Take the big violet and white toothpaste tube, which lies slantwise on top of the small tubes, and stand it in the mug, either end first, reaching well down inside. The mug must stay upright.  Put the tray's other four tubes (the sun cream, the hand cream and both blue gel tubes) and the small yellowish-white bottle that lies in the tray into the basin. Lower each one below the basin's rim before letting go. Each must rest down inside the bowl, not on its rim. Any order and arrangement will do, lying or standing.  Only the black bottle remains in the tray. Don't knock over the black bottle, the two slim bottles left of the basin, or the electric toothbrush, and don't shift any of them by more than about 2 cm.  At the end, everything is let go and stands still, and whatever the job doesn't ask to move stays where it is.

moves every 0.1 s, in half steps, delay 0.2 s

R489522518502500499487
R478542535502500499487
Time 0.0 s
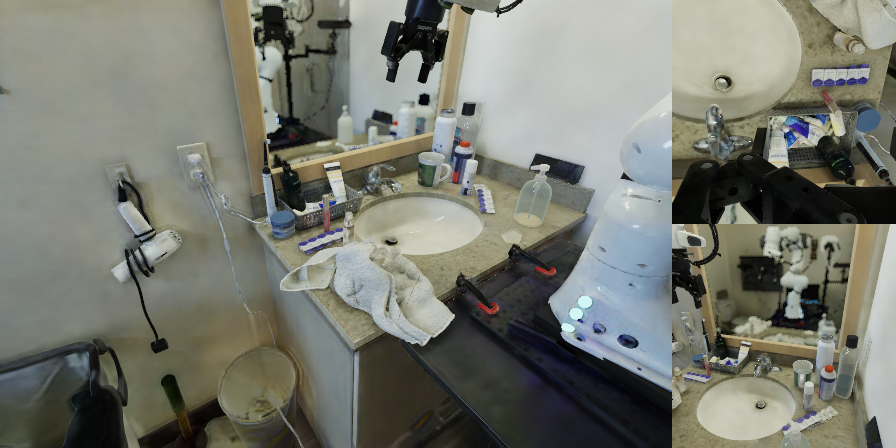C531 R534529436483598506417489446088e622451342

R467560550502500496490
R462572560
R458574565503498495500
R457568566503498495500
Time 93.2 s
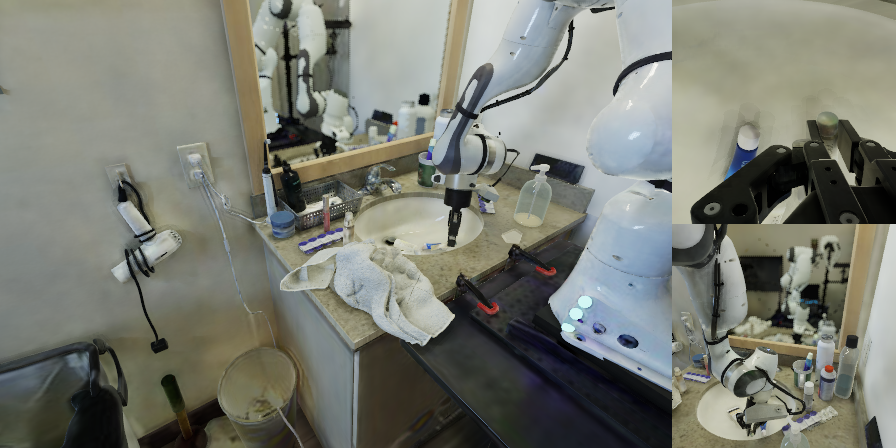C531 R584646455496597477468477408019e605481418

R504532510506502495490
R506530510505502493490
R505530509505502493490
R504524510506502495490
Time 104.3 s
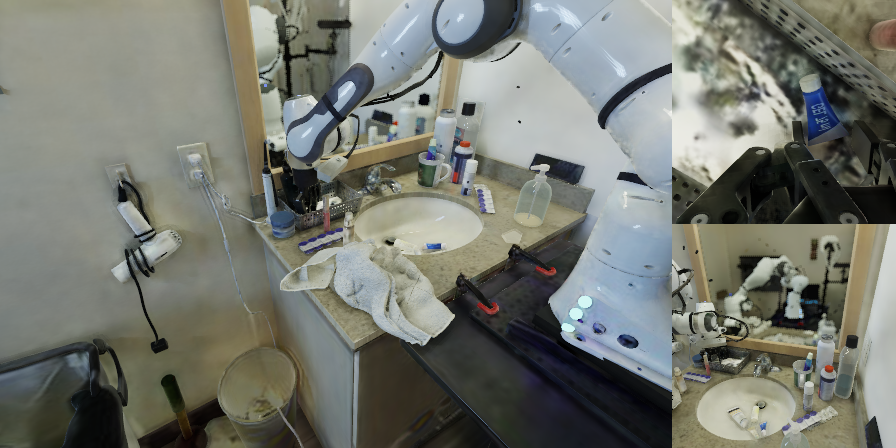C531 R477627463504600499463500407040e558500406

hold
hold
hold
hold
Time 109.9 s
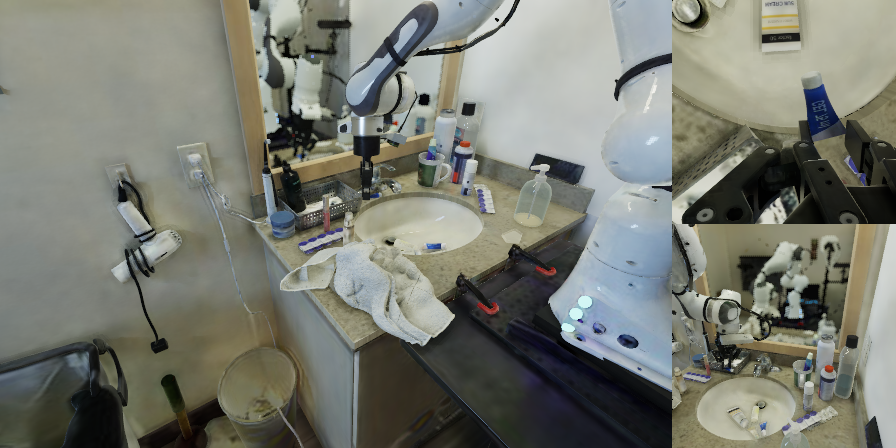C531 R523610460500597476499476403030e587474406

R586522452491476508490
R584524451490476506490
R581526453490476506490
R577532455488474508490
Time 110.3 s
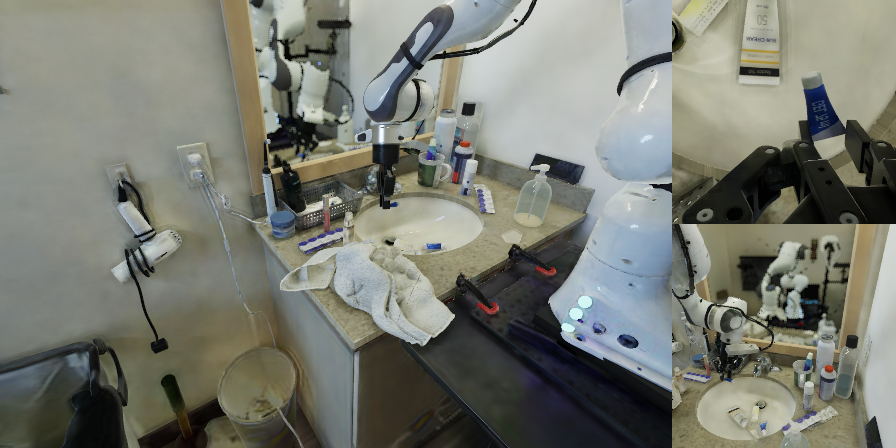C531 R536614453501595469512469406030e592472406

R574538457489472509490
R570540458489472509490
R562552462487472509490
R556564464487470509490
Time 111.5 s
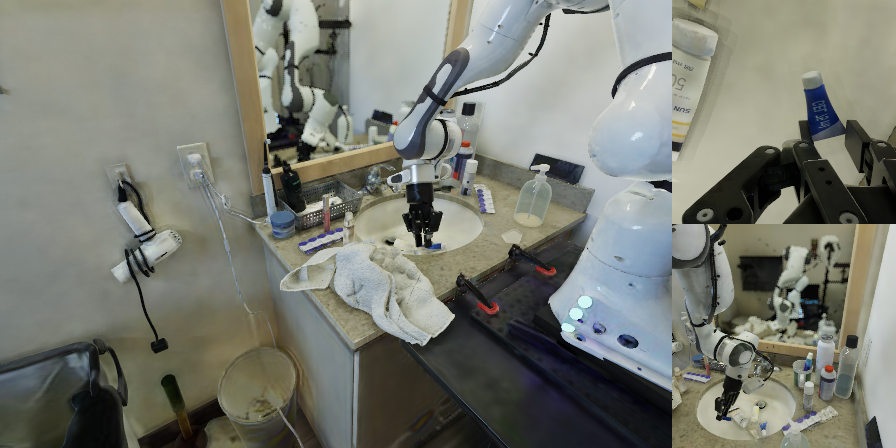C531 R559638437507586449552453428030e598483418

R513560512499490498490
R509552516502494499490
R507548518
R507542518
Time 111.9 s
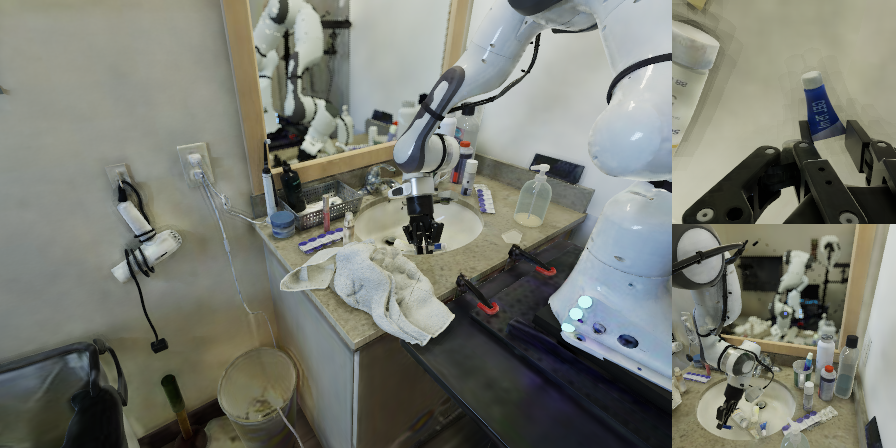C531 R560645436508584447555451432030e598489422

R507540518503496497490
R507538518505496496490
R506538516505496496490
R507538515505496496490
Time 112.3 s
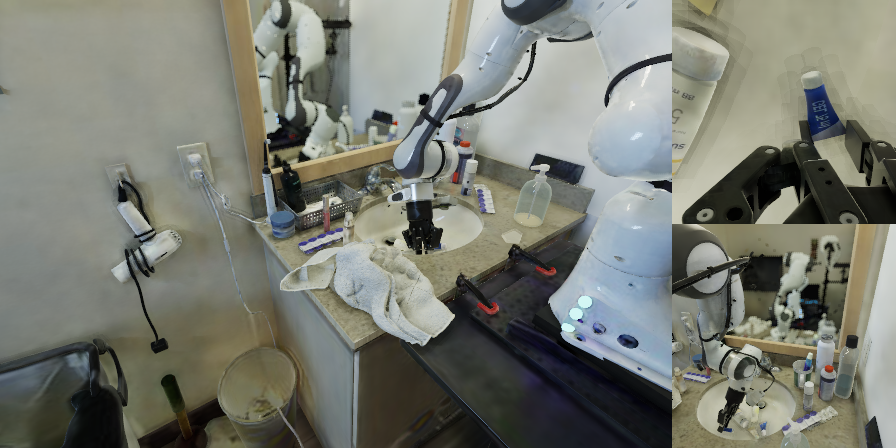C531 R560648436508584446555451432030e597492424

R507532515505496496490
R507528515505496496490
R507522515505496496490
R507518515506496495490
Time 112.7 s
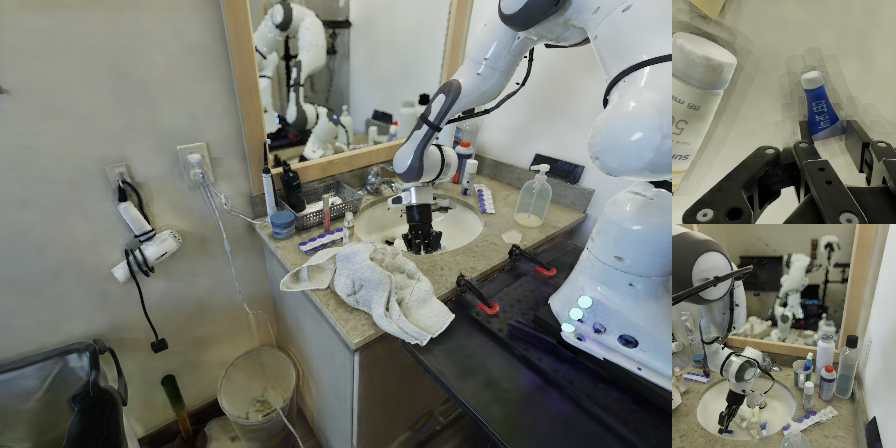C531 R560651436507584446555451432030e597494425

R507516515506496495490
R507516515506494495490
R506514510505496496490
R504512507
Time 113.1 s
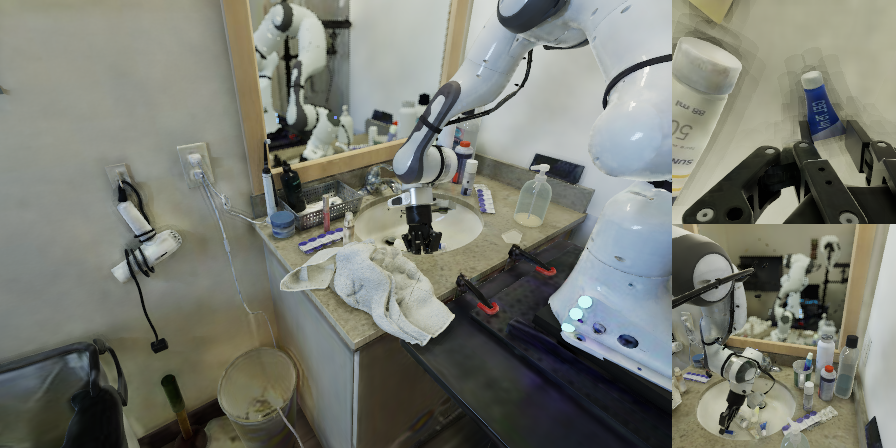C531 R560652437509584447555452432030e597495425

R503506503
hold
hold
hold
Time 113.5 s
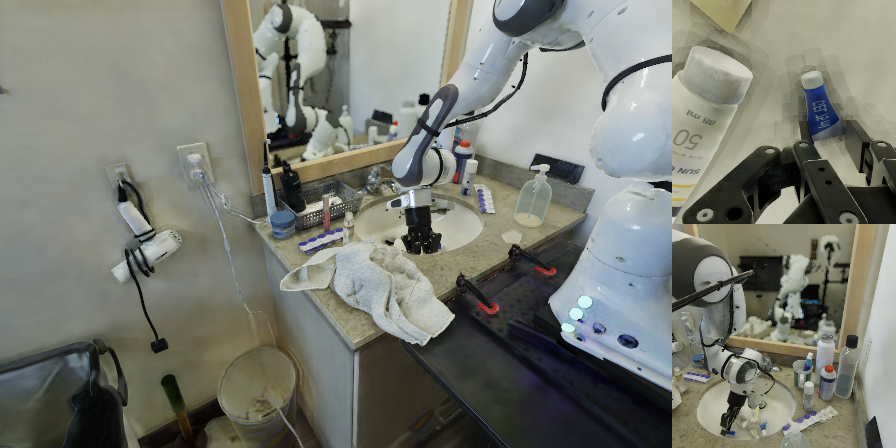C531 R561653438510585448556452432030e595495426

R500498500500502500514
R499498498500502500514
R499498498500502500514
R499498498500502500507
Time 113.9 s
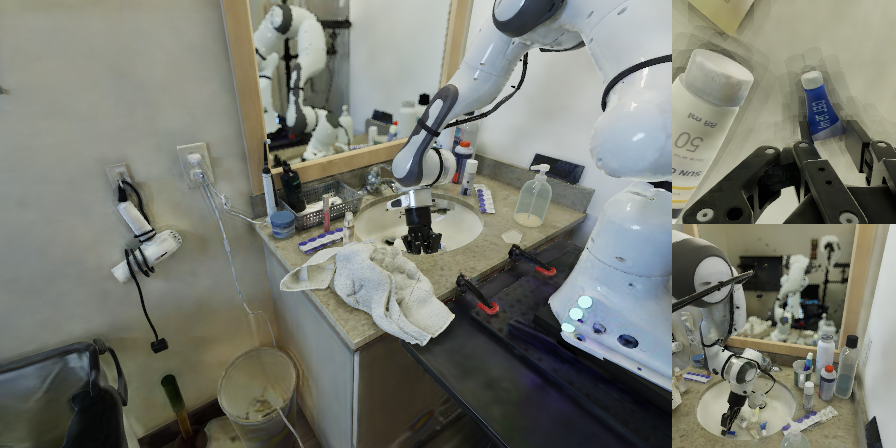C531 R561653438510585448556452432037e595496426

hold
hold
hold
hold
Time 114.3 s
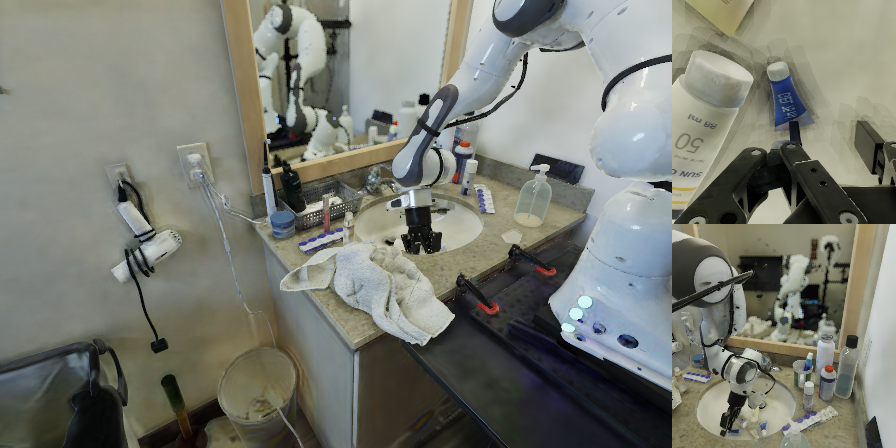C531 R561653438510585448555452432044e595496426

hold
hold
hold
R498460507
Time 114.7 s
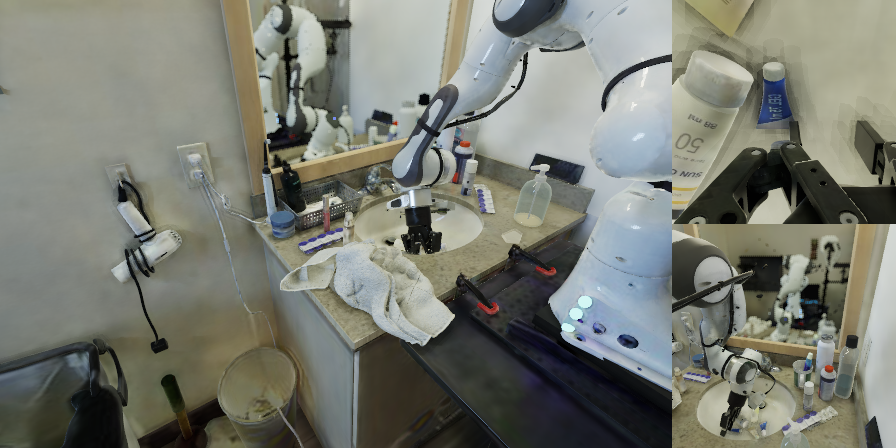C531 R561653438510585448555452432044e596495425

R496422517
R499384517
R504356510
R507344496
R511342482
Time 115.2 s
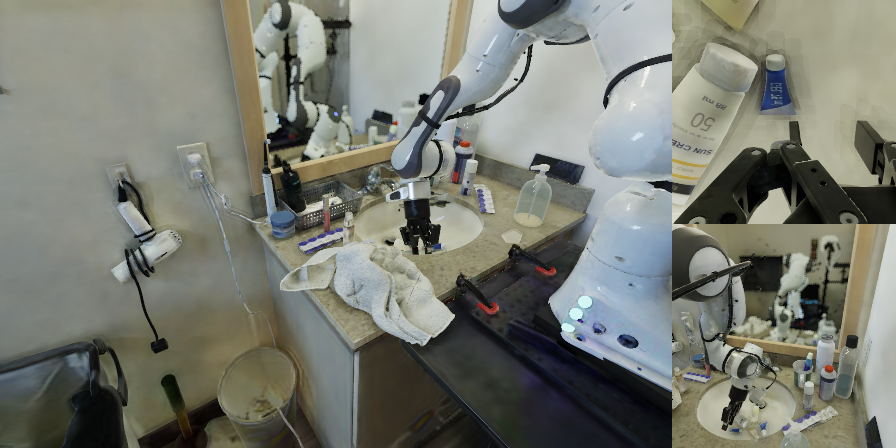C531 R560644442510586449556453431044e597489422

R512344474
R514346470
R514348470
R515350471
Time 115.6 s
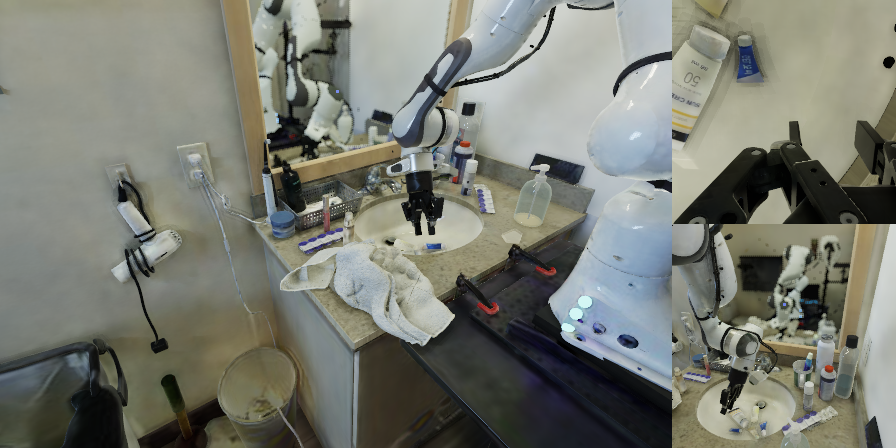C531 R560621442511586449554452431044e600475411

R512390474
R509430477497496505500
R507466478497496505500
R503484479494496505500
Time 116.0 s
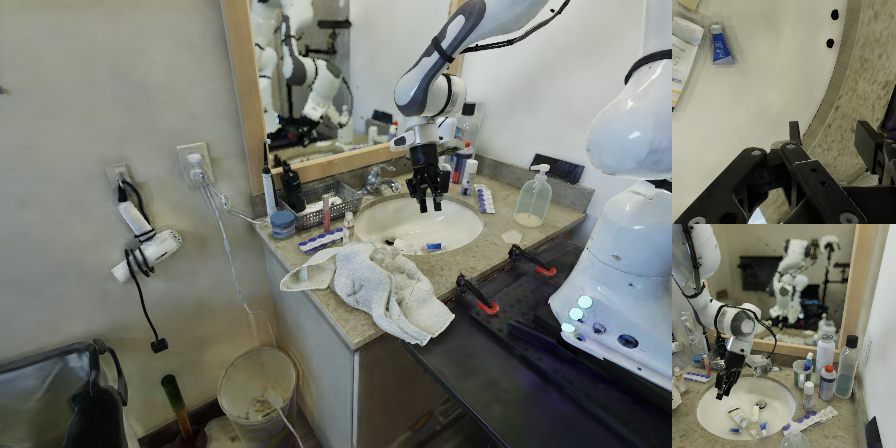C531 R561606442512586451553453430044e602467403

R501490480492498507500
R498490486492498507500
R499488490494498505500
R500490494
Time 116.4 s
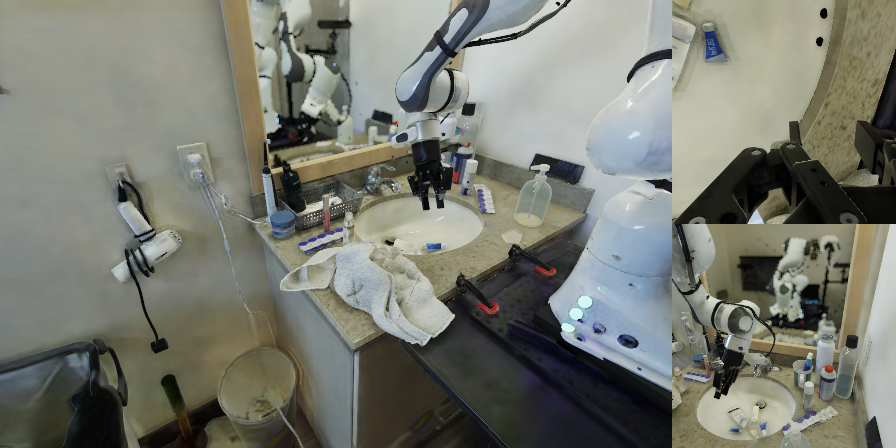C531 R562606440511585449554452431044e602465401

R499490498
R497492500
R498496501
hold
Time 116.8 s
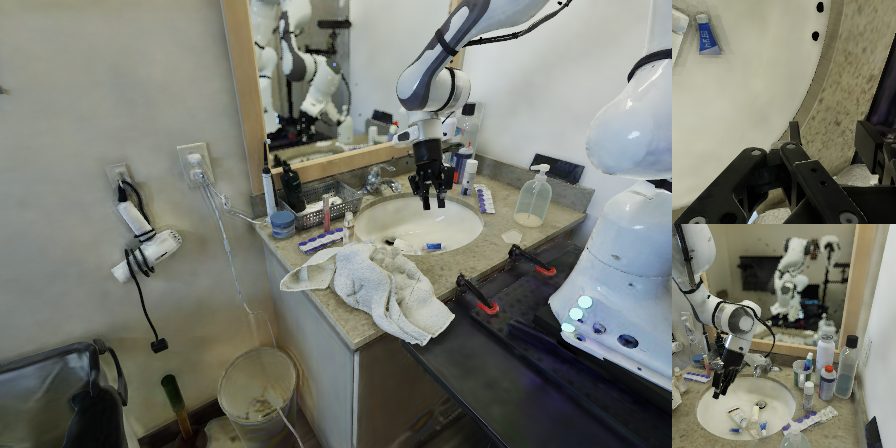C531 R562604439510585448555452432044e602465401

hold
hold
hold
hold
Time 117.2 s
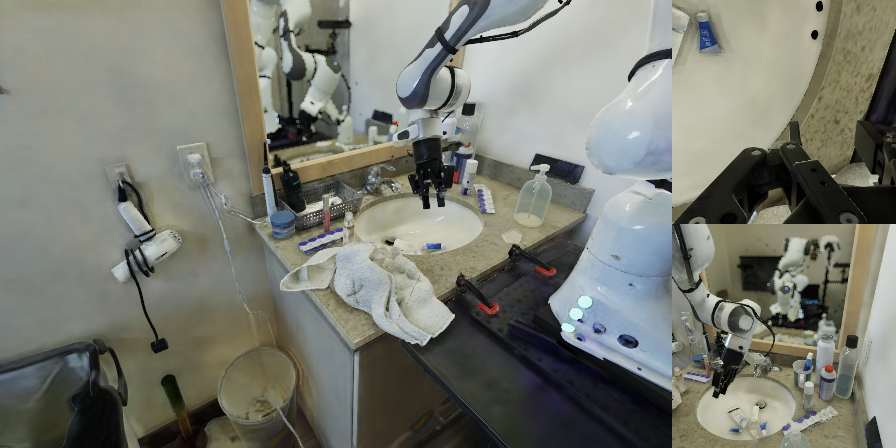C531 R561604439510585448555452432044e602465401

hold
hold
hold
hold
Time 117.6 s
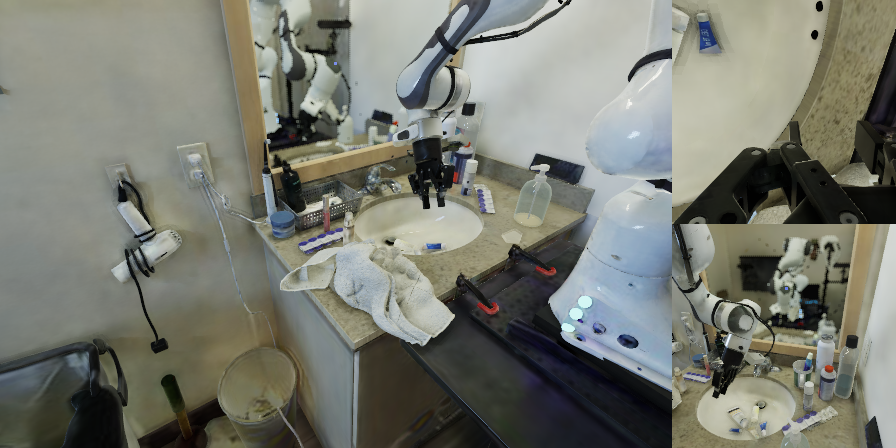C531 R561604439510585448555452432044e602465401

hold
hold
hold
hold
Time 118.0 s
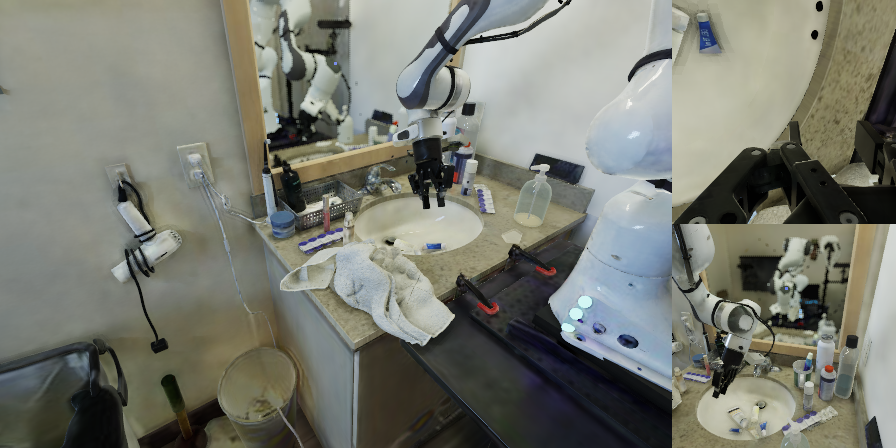C531 R561604439510585448555452432044e602465401

hold
hold
hold
hold
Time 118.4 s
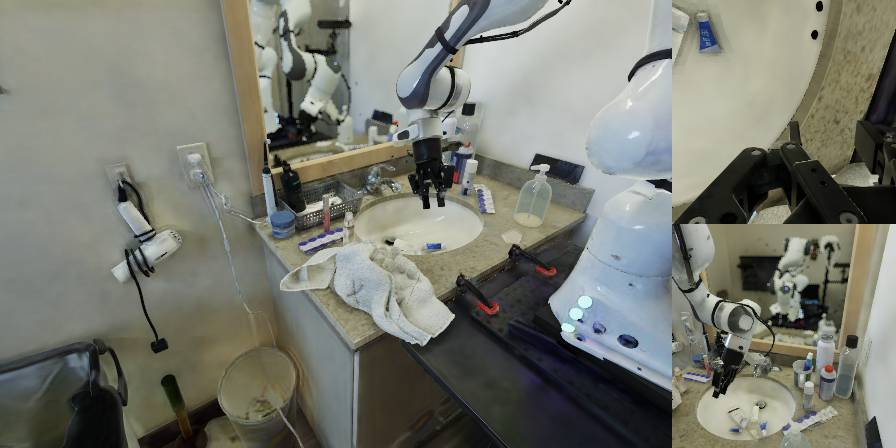C531 R561604439510585448555452432044e602465401

done
